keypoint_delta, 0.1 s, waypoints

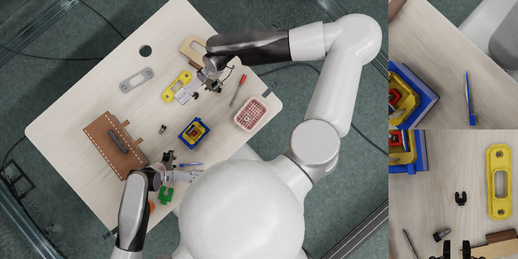R 38 1284 233, -14 98 -14, -67 1 74, 14. L -76 1331 -33, 28 94 17, -2 18 -98, 21. Camera 1421, 0 100 6, 100 0 0

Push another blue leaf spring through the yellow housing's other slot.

R501501500497499502502499495 L495507500503499484501505484
